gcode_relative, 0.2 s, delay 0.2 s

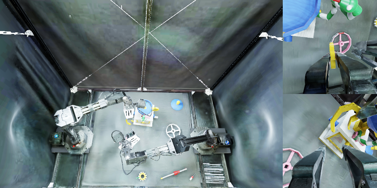R 26 85 179, 84 0 -54, 38 -71 59, 28. L 111 81 219, -29 -22 -93, -94 -12 32, 8. Camera -230 48 1236, 46 -3 -89, 0 -100 3

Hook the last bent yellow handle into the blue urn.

T1 G91 G1 X-22.6 Y-10.9 Z11.5 A-0.2 B0.4 C4.6 S39.9
T2 G91 G1 X19.9 Y12.8 Z12.9 A-1.6 B-3.8 C-1.1 S0.0
